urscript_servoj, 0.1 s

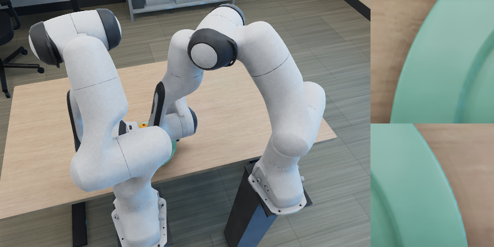R joints 47 41 6 -138 45 183 52, 305 60 58, 1 6 -100, -2 -100 -6, 36. L joints 11 39 0 -159 15 198 42, 305 271 55, 0 -8 -100, 0 -100 8, 37. Camera -409 204 1072, 60 -17 -78, -27 -96 1
servoj([0.8148, 0.7136, 0.1067, -2.4090, 0.7927, 3.1906, 0.9010]) # right
rq_move(136) # right
servoj([0.1858, 0.6831, 0.0063, -2.7774, 0.2592, 3.4506, 0.7291]) # left
rq_move(134) # left

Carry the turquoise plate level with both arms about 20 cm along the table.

servoj([0.8331, 0.7817, 0.1060, -2.3339, 0.7827, 3.1813, 0.9082]) # right
rq_move(148) # right
servoj([0.1796, 0.7468, 0.0258, -2.7399, 0.2592, 3.4851, 0.7484]) # left
rq_move(148) # left
